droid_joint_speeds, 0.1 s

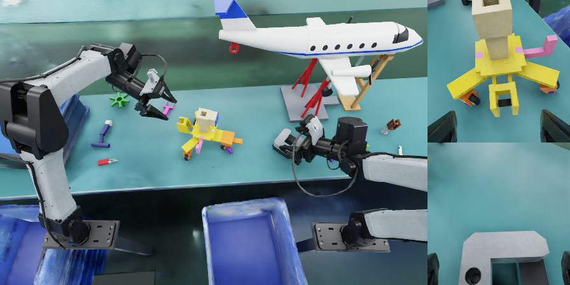R joints 9 79 20 22 -33 -23, 298 -257 66, 57 65 -50, 75 -66 0, 97. L joints -17 121 103 -69 54 93, 359 150 151, -21 -78 -59, -94 32 -9, 66. Camera -85 -3 714, 49 1 -87, 1 -100 -1

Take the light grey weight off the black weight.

[0.00, 0.00, 0.00, 0.00, 0.00, 0.00, 0.00, 0.03, 0.06, -0.14, 0.10, 0.04, -0.04, 0.33]
